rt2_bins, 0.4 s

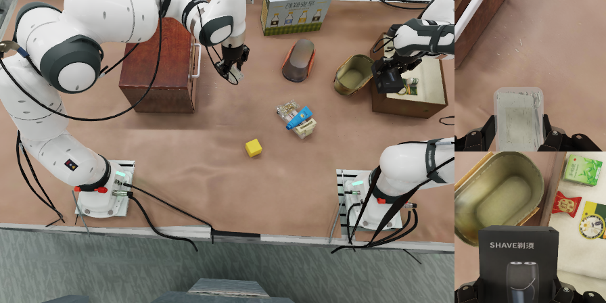R 414 -568 180, -1 1 -100, 9 -100 -1, 73. L 398 34 190, -3 -2 -100, 64 -77 0, 58. Camera -248 27 1080, 34 2 -94, 4 -100 0

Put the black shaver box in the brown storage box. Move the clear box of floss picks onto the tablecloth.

0 128 89 129 127 128 116 158 123 110 111 129 128 127 201
